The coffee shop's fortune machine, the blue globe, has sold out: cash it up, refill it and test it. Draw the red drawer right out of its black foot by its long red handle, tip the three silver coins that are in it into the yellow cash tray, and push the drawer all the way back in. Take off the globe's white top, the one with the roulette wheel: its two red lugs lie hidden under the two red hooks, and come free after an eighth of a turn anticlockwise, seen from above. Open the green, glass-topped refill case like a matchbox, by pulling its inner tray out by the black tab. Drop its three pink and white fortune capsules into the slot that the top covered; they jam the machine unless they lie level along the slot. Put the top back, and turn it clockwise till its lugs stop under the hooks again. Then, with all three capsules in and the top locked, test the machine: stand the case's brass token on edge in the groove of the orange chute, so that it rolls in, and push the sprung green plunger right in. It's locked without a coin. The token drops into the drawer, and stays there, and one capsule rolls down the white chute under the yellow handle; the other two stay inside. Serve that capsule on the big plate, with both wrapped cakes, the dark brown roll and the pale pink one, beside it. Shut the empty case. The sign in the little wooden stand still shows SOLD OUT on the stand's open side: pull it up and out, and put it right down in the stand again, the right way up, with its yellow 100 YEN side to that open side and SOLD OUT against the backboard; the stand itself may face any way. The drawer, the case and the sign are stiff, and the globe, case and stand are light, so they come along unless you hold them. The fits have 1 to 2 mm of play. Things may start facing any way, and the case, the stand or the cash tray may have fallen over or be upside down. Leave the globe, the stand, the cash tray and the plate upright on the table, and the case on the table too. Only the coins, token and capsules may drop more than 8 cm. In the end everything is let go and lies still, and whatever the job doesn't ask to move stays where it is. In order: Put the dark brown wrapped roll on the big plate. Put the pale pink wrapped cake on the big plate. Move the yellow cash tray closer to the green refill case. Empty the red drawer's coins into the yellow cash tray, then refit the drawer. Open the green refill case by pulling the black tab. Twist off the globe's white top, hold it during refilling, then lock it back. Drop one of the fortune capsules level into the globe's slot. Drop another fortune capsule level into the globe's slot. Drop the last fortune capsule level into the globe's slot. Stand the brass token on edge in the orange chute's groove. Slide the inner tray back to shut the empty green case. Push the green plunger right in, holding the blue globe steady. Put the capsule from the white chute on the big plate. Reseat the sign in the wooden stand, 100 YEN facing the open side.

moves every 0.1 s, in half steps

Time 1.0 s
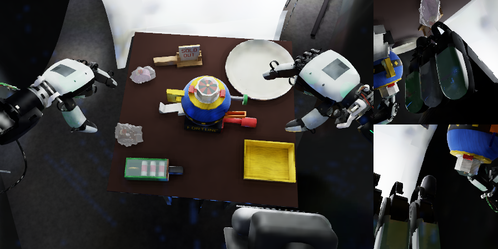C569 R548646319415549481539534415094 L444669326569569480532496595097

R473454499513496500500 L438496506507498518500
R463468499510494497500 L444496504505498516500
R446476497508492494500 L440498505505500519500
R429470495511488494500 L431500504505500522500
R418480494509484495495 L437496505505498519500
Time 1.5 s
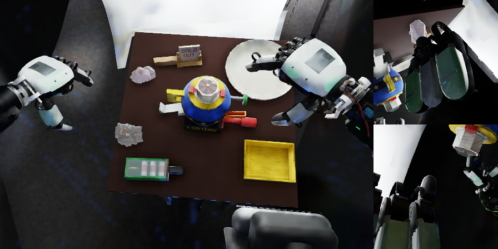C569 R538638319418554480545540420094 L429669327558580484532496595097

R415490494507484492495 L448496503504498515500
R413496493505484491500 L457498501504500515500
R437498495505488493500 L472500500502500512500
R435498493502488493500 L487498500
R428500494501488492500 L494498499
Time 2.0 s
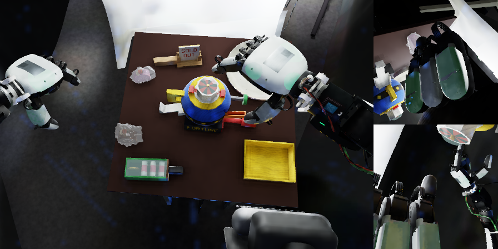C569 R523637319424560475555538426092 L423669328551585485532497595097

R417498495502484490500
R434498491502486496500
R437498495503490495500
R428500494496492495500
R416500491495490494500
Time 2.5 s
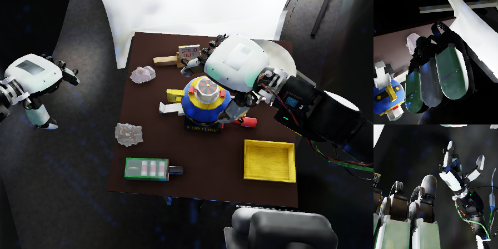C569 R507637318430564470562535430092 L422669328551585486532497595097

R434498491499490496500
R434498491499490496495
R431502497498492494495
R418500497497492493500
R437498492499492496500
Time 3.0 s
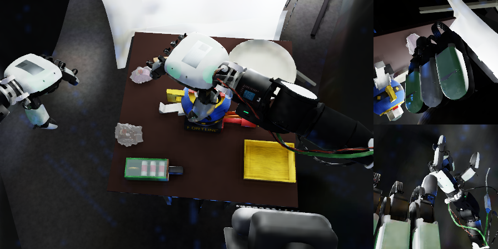C569 R492637317434566464567530432088 L422669328551585486532497595097

R434504489499492493500
R428514494500496487500
R418516494500496484500
R438508490502492490500
R447526489502494486500
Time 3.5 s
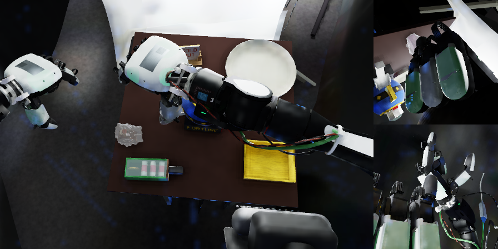C569 R478639317441572463571524434088 L422669328551585486532497595097

R451548493504498479500
R449558494506500475500
R450566486503498475500
R457572488503500475500
R464578490504502473500
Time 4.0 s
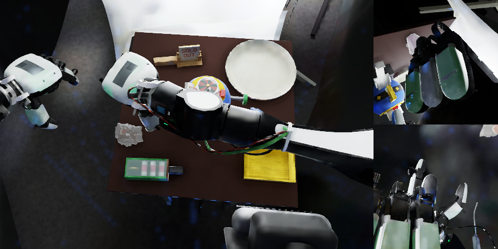C569 R471653317456584468573512432088 L422669328551585486532497595097

R470574491504502476500
R472562487503502482500
R476550489503502485500
R481542492503500487500
R487528493501500492500
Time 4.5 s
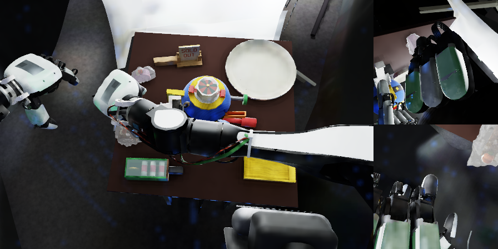C569 R466666316467590471571504430088 L422669328551585486532497595097

R491522495502500493500
R492522496502500493500
R493522498502500493500
R493520495
R493518495502500496500
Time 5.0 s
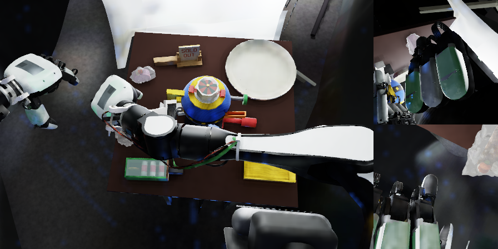C569 R465670316471592473571502429088 L422669328551585486532497595097

R495518497501502494500
R495518497
R495512497
R497506497
hold
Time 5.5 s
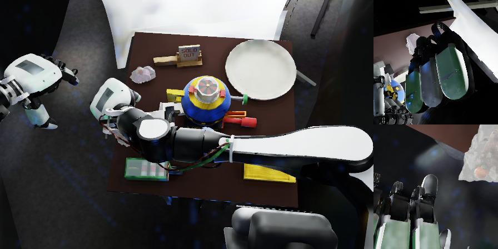C569 R464672316472592473570501428088 L422669328551585486532497595097

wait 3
R498520494
R493538488
R490546485
R487544484
R487538487
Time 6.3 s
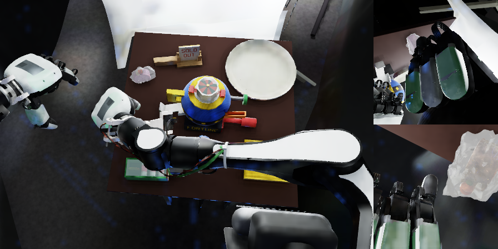C569 R463680314472592474569501428087 L422669328551585486532497595097

R488534489
R492522491500498497460
R495508494502498499460
R497502497500500500460
R500500500500500500460
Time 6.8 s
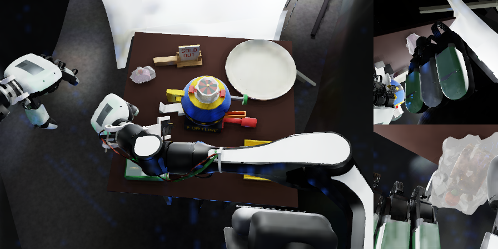C569 R461684313473593474570500429041 L422669328551585486532497595097

R500500500500500500463
R499498498500500500477
R499498498500500500489
R499500498500500500489
R499500498500498500489
R500470500
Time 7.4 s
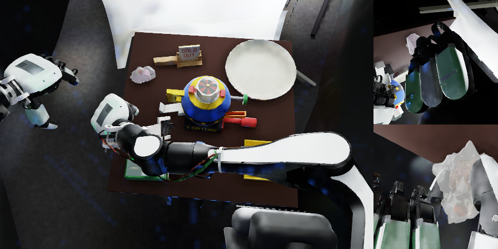C569 R462684313473593473570500428024 L422669328551585486532497595097

R504440502
R516412510501506502490
R532400521501512502490
R555398530503518500490
R567398536501522502490
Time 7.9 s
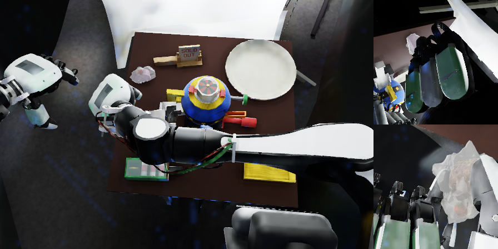C569 R467663315471593475565500424024 L422669328551585486532497595097

R574398538501524502490
R574398538501524502490
R574398538501524502490
R573400536501524502490
R581410540501524502490
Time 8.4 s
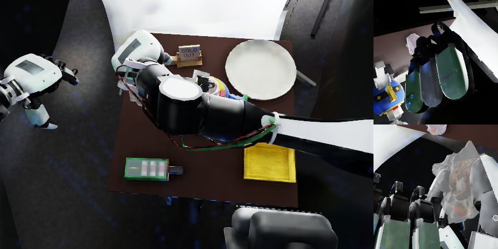C569 R483640324467593481550500413024 L422669328551585486532497595097

R588420542501524502490
R587446541500522500490
R581468540500520500490
R576482537498518501490
R552490523498512501490
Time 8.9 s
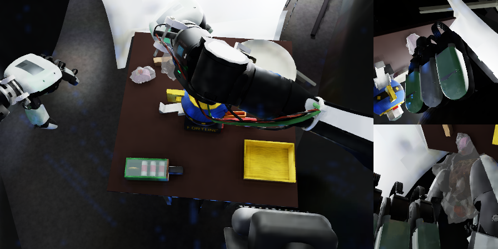C569 R501630332466593486537500407024 L422669328551585486532497595097

R553494524500512503490
R565498530501512502490
R574498535500514500490
R560500526500512500490
R557502526500512503490
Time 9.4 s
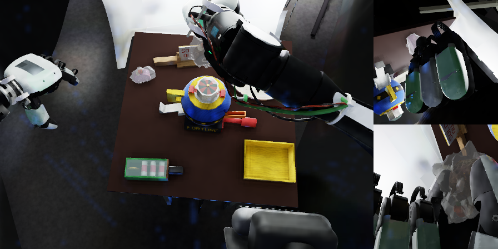C569 R514629338464593490528500404024 L422669328551585486532497595097

R564506528498512501490
R570510533500514500490
R556508525500514500490
R554520523500514500490
R556532525500514500490
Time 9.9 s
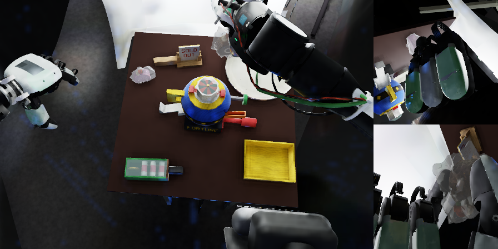C569 R526632344463593493520501402024 L422669328551585486532497595097

R564540528500514500490
R549528520500510500490
R544536516500512500490
R541550519500512500490
R545560521499512498490
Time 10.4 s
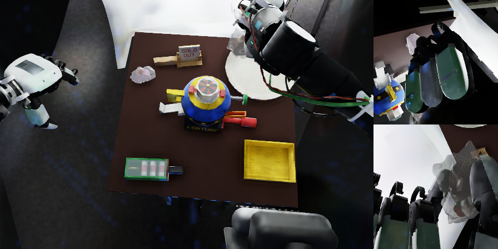C569 R535641349462592497510501401024 L422669328551585486532497595097

R536544512499510498490
R538544513499510498490
R537552517500510500490
R542564517499512498490
R532546511500508497490
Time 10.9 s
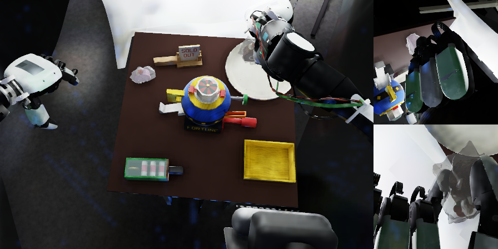C569 R544654352462592500500500400024 L422669328551585486532497595097

R533546512500508497490
R534552516500510500490
R542564517499512498490
R532546511499508496490
R527540511499506496490
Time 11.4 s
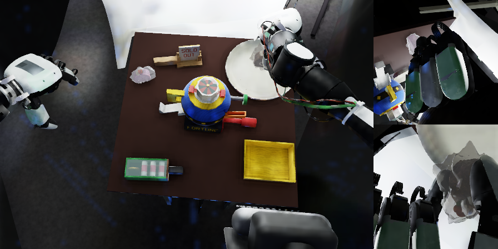C569 R552665356462593503491500400024 L422669328551585486532497595097

R521540514500508500490
R520542512500506500490
R522536508499506498490
R513522507
R509518505
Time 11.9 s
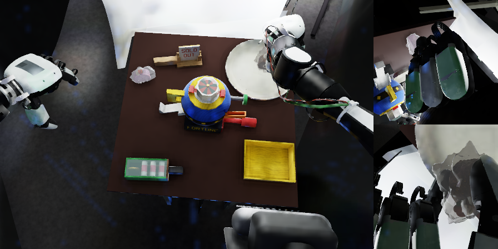C569 R556673358462592505486500401024 L422669328551585486532497595097

R507518505500502500490
R508518504
R508516504500502497490
R507514505
R505514503500502500490
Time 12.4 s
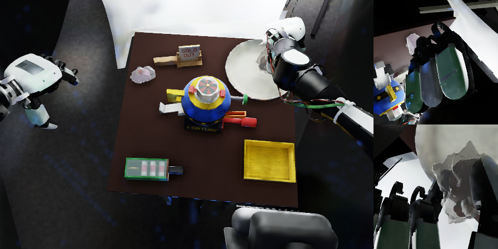C569 R558676359463593506484500401024 L422669328551585486532497595097

R505514503
R505508503
R503504500
hold
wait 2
R503510500
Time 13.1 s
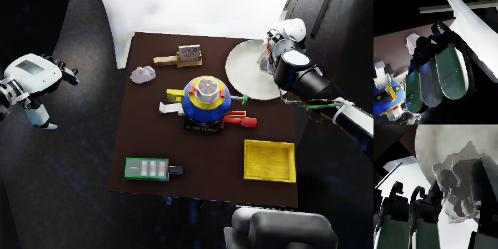C569 R559678360462592507483500401024 L422669328551585486532497595097

R507520499
R512526498
R512528498
R507516499499500498524
R502506499499500498524
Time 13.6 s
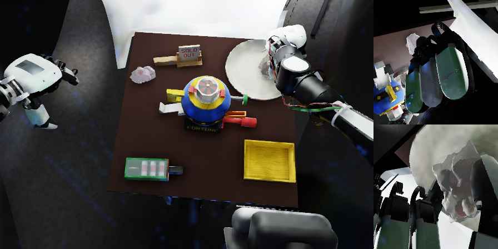C569 R561683359463593506483500401028 L422669328551585486532497595097

R497502500500500500516
R497500500500500500511
R500500500500500500508
R498500501500500500506
R498500501500500500505
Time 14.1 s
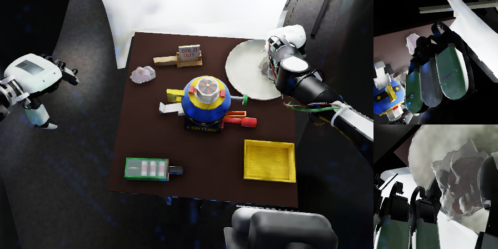C569 R561683359463593506483500401037 L422669328551585486532497595097

R500500500500500500505
R500500500500500500505
R503472497500500500505
R507442499
R498414501501496502508
R493400501503494503508
R470396498503492503513
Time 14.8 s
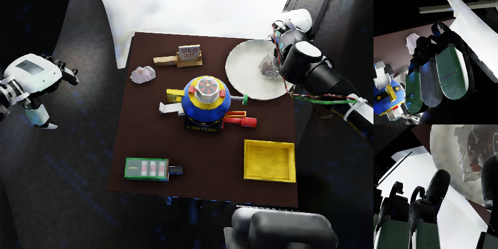C569 R560667359464593504488500401040 L422669328551585486532497595097

R453396499503488503512
R438422499501486504515
R428446499501486504513
R426462498500488503510
R421474497500488503513
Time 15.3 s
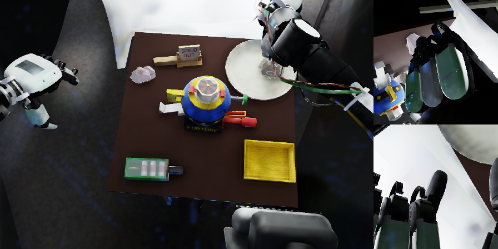C569 R547652359463593501497500400052 L422669328551585486532497595097

R415484499501486502512
R412492499500486500509
R439496498500490500506
R438496499500490500511
R433498500500492500511
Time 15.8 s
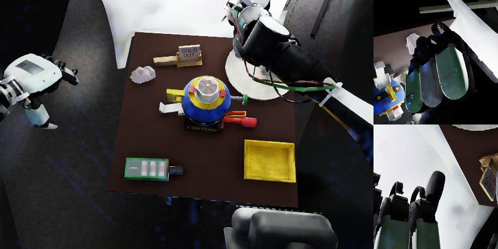C569 R531651358462593498506500400061 L422669328551585486532497595097

R422498499500490500509
R438498499500490500506
R435498499500490500511
R430498500500490500510
R422500499500490500508
